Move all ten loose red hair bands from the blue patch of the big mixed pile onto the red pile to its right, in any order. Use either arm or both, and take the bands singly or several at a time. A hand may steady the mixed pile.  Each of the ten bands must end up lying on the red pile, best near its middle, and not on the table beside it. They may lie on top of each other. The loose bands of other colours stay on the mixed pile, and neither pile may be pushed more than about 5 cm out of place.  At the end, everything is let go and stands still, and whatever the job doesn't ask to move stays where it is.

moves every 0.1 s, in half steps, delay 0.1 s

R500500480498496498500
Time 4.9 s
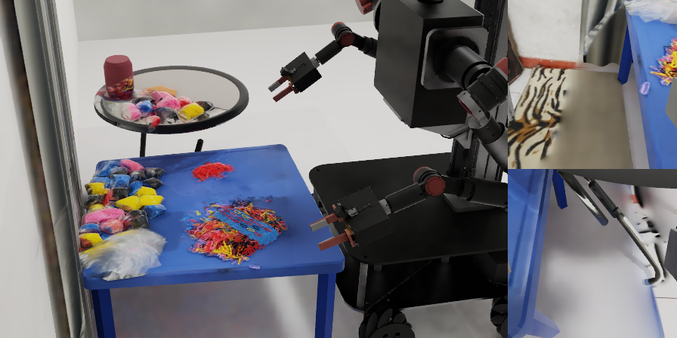C530 R517742797421559486481498598070e635727832 L538744596409537483481499598070e676731621

R500502457497492495500 L505506495
R499502414499486496500 L505506495
R498502379499482494500 L503502496
R496500367499482494500 L502502498
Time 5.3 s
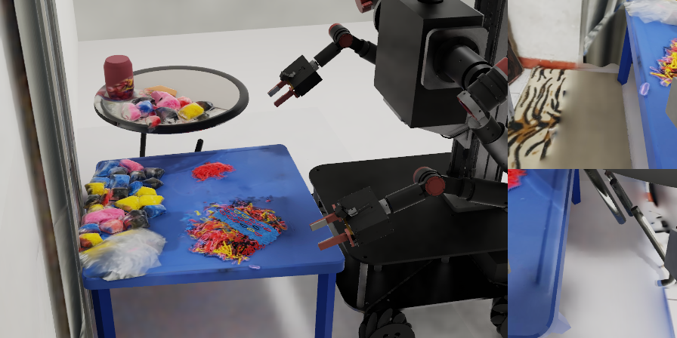C530 R516743781425562479472498596070e626733823 L538744596409537483481499598070e676731621

R495498362499482494500 L502504498
R497498361500482492500 L502504498
R498498359501480494500
R497498361501480494500
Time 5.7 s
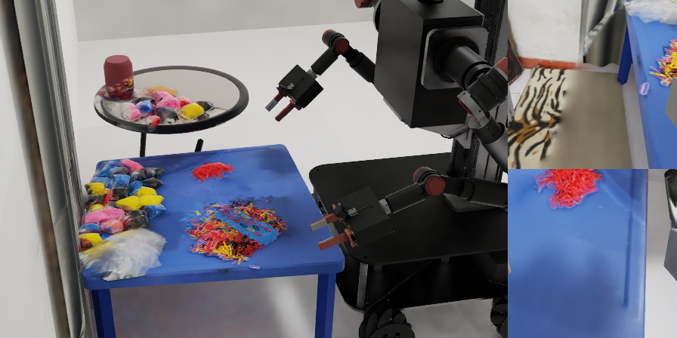C530 R516742752431566470459499591070e612740802 L538744596409537483481499598070e676731621

R499498361502482492500
R500496359501480494500
R500496359501480494500
R500498359501480494500
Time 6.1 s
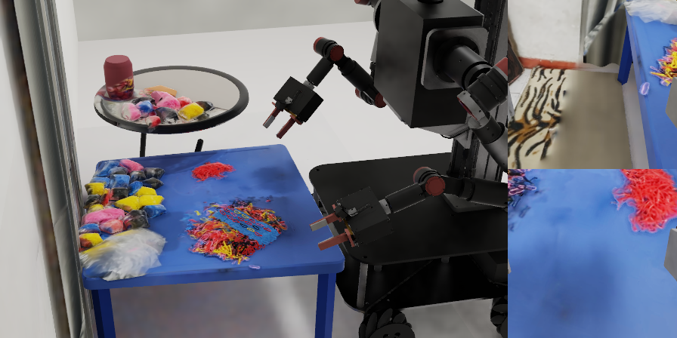C530 R515743723439570463447499585070e601738783 L538744596409537483481499598070e676731621

R499498361503480495500
R501498362503482495500
R501496362503484496500
R501498364500490498500
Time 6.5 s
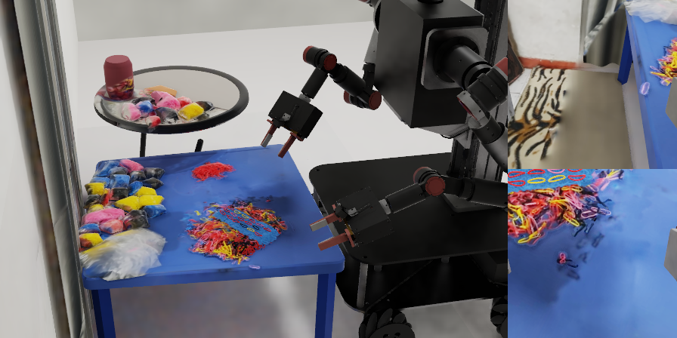C530 R514744694448574458436499577070e592732767 L538744596409537483481499598070e676731621

R502498366500494498500
R503498403
R504496440
R504498470
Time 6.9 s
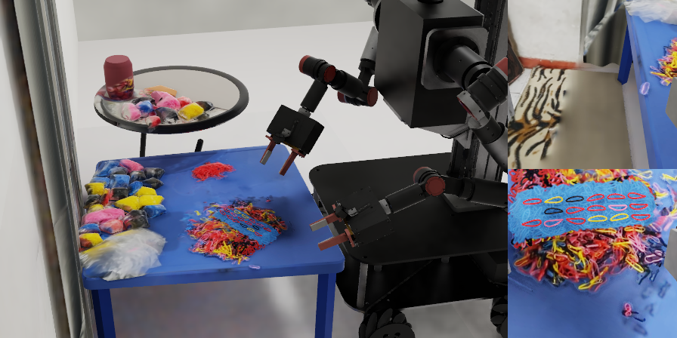C530 R514744674449575457435499576070e588725756 L538744596409537483481499598070e676731621

R504500491e489502504
R503500496e488504508
R503500496
R505500495
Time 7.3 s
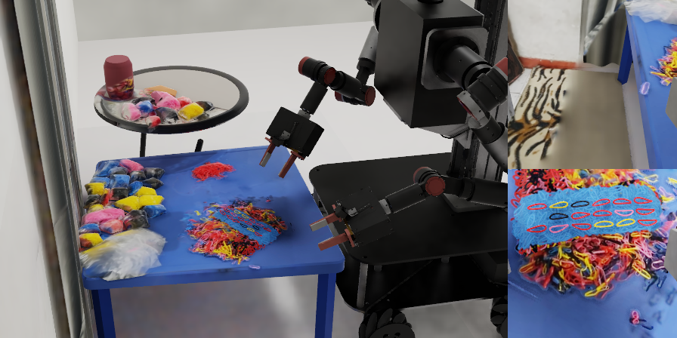C530 R514743672449574457435499576070e586724755 L538744596409537483481499598070e676731621

R505502495
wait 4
R496500487498494502500
R491502472497488504500
R482518445495480503472
R477532422495474505472
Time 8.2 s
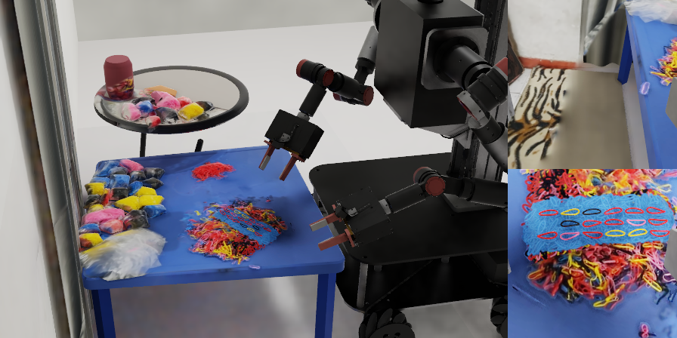C530 R513745665453573450427500569061e582722755 L538744596409537483481499598070e676731621

R474546415495472505482e443482501
R473554413493472505493e436474495
R471556421493474505500
R474558425493474503500
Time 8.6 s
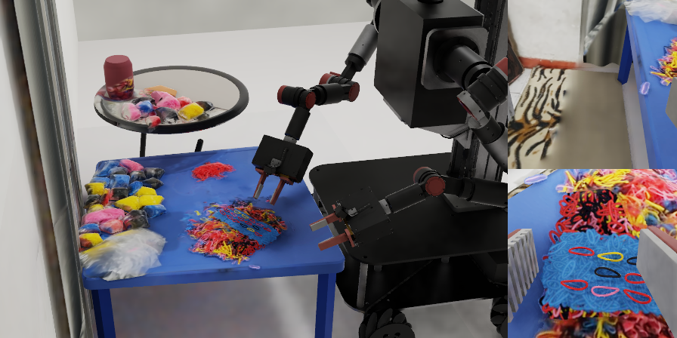C530 R507757647462568438414499552044e572718754 L538744596409537483481499598070e676731621

R483556454496484501500
R492552480498494502500
R498536491
R500524500
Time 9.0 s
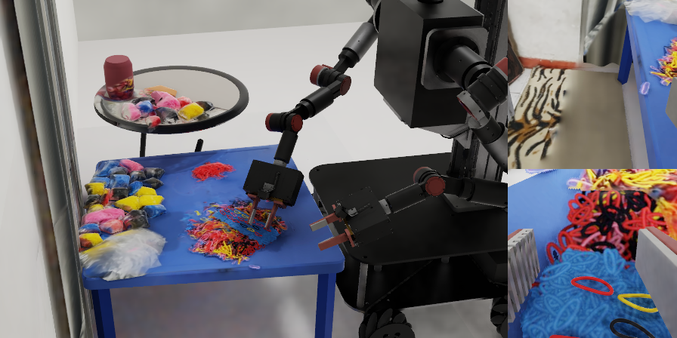C530 R505769640467567434410500544043e566712751 L538744596409537483481499598070e676731621

R500508500
hold
hold
hold
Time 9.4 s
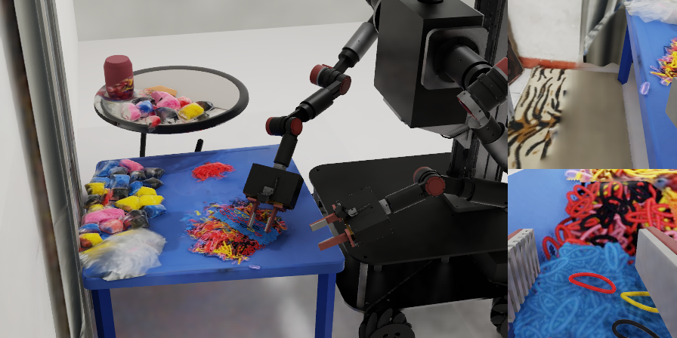C530 R505769640467567433410500544043e566712751 L538744596409537483481499598070e676731621

R498508502500500500490
R497516504500500500490
R500518502500500498495
R500516500
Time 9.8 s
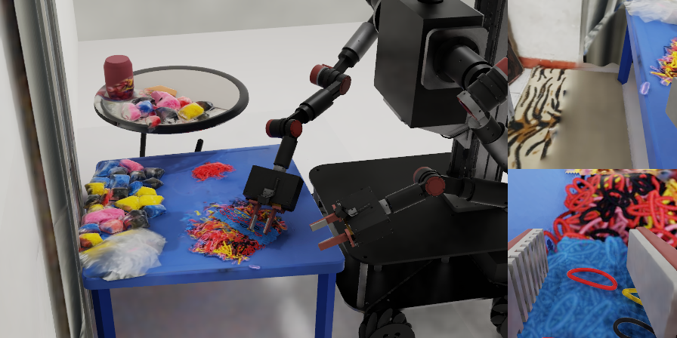C530 R505772640467567433410500544035e566712751 L538744596409537483481499598070e676731621

R500512502
R502508502
R502504502500518500494
R501502504500536500494
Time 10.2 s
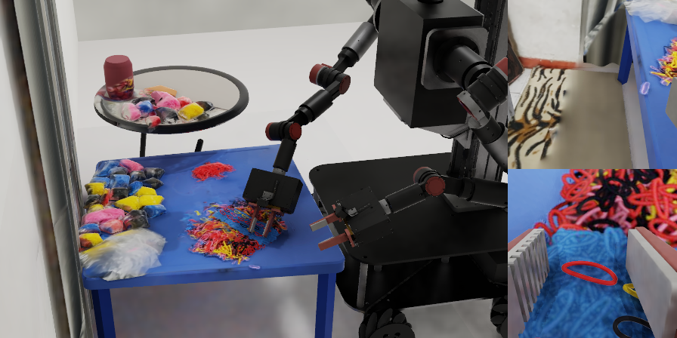C530 R504773641463567435414501550032e567711750 L538744596409537483481499598070e676731621

R504502503502530502500
R502502502502526502500
R500500502502514502487
R502500500502500502487
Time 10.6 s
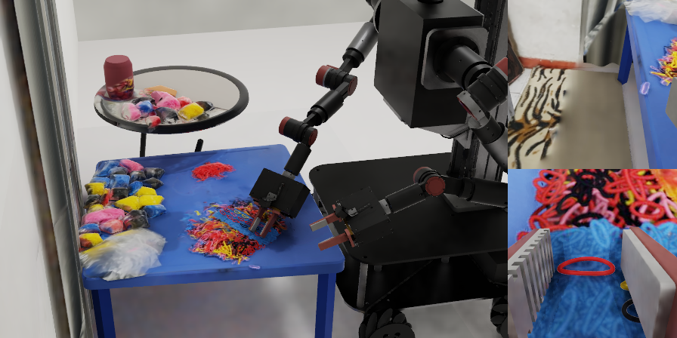C530 R505773641451566443425501566023e571711747 L538744596409537483481499598070e676731621

R500502500500500500494
hold
hold
hold
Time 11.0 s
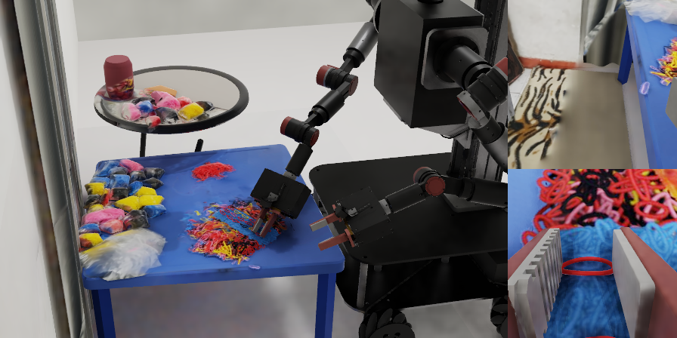C530 R505773641451566443424500565022e571711747 L538744596409537483481499598070e676731621

R502500500500500500506
R500488502
R497478505
R484464538500514502500
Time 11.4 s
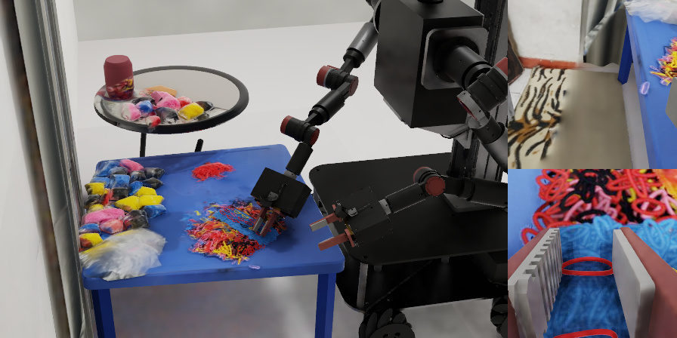C530 R505772641451567444425500566022e572712748 L538744596409537483481499598070e676731621

R472454568498528502500
R463470595498532502500
R454484615499536504500
R452494619499536504500
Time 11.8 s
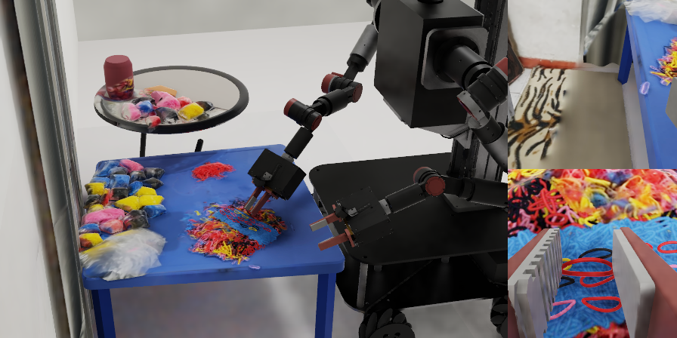C530 R496764661438565456443500582022e577721756 L538744596409537483481499598070e676731621

R452500619499536504500
R452504619500536502500
R454502617500536502500
R454502619499536504500
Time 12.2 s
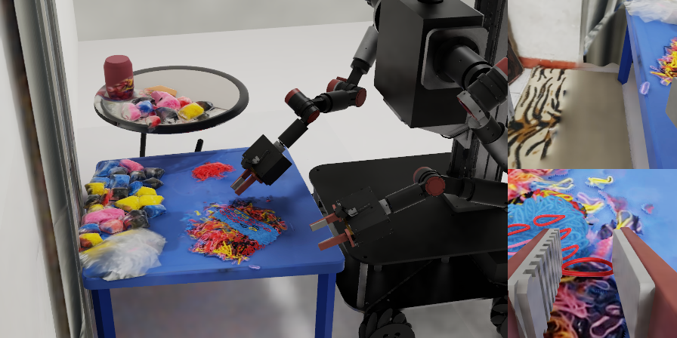C530 R486764687427563475467500594022e580728763 L538744596409537483481499598070e676731621

R454502619499536504500
R452500617499536504500
R452500617501536504500
R454510619501536504500
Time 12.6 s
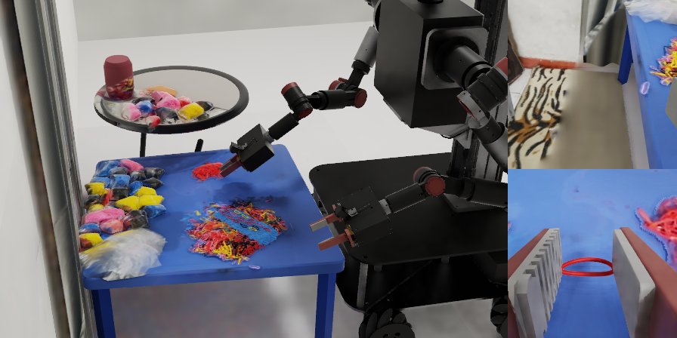C530 R476764713421561496495500600022e581731769 L538744596409537483481499598070e676731621

R454516617499536504500
R459524604502534502500
R464532589502532502500
R478524551502518502500
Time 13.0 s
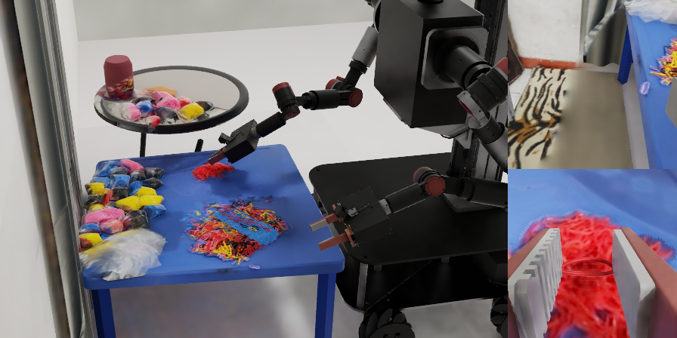C530 R467770735421559517521501598022e578732772 L538744596409537483481499598070e676731621

R493514517
R499506506500502500514
R500502502500502500508
hold
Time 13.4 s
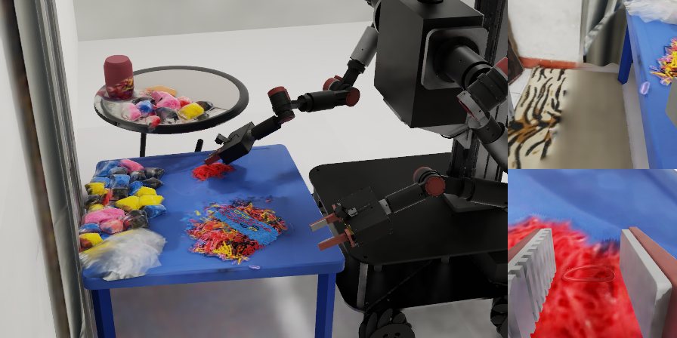C530 R466772738421559520524500597030e576731772 L538744596409537483481499598070e676731621

hold
hold
hold
R501488496498498500500
R502476490498496500500
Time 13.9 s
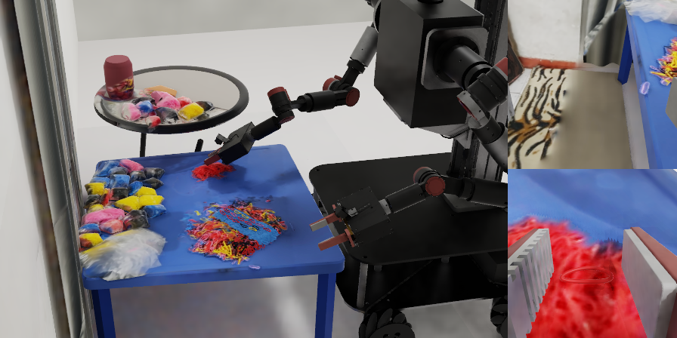C530 R466771738421559519524500597031e576731772 L538744596409537483481499598070e676731621

R507464455500486498511
R513456423500476498511
R517470404496472497505
R519486394499472496500
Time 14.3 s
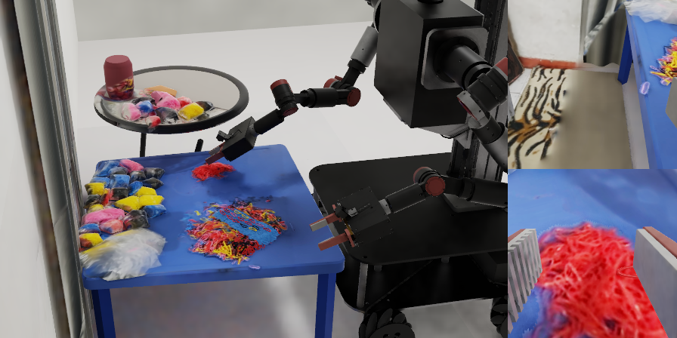C530 R468763724420560507509500600041e576729769 L538744596409537483481499598070e676731621

R518492389499472496500
R518496389499472496500
R518498389501470496500
R518498389501470496500
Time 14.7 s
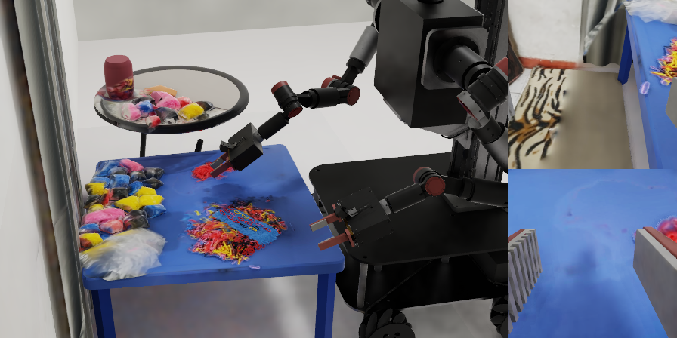C530 R472763700423563489486500599041e574725762 L538744596409537483481499598070e676731621

R520498390501472496500
R520496390501472496500
R518504398501472496500
R515512403501472496500
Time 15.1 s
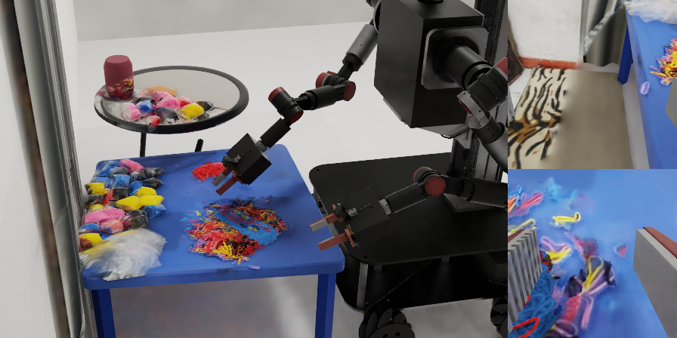C530 R476764676429566474465500594041e569718755 L538744596409537483481499598070e676731621

R510520439500482498500
R503526474500492500500
R502524490
R500514498
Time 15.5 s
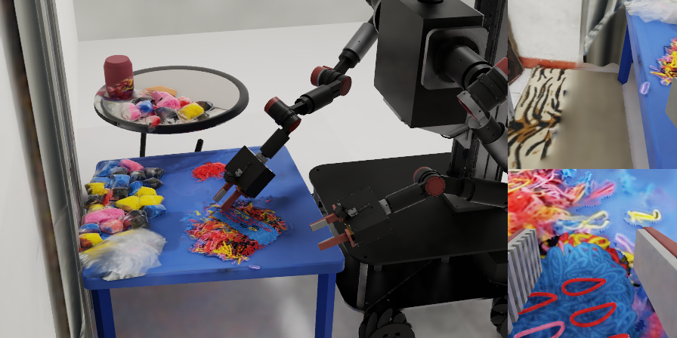C530 R478770668433567468457499590041e566713752 L538744596409537483481499598070e676731621

R500506500
hold
hold
hold
R500506498498500500493
